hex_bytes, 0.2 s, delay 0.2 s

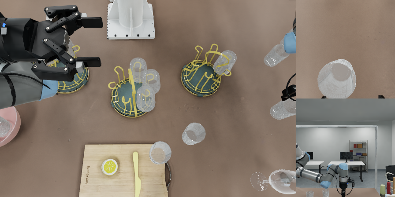R -65 276 235, 100 0 6, 6 1 -100, 88. L 634 668 317, 7 100 1, -100 7 -6, 79. Camera 815, 6 91 41, 100 -7 0

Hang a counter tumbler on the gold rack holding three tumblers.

80080080080080080000084381C88E8008008008ED
